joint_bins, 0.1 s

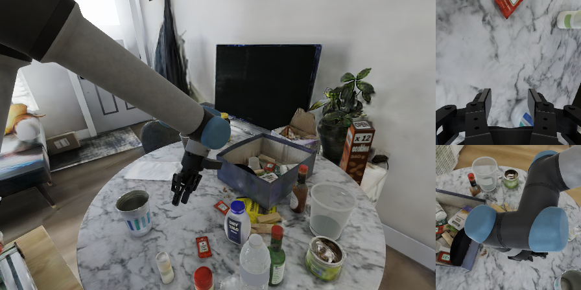R joints -191 -60 104 -100 -95 70, 461 24 91, -54 3 -84, -83 -18 53, 40. Camera 150 -422 551, 67 59 -46, 64 -77 -5

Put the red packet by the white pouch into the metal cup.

136 135 125 119 109 148 121
